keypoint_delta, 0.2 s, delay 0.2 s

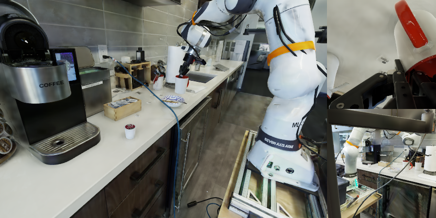R 126 244 1088, -38 92 -11, 21 -3 -98, 8. Camera 376, 2 41 91, 100 -6 0

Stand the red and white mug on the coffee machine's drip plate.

R474408439503500490498500506
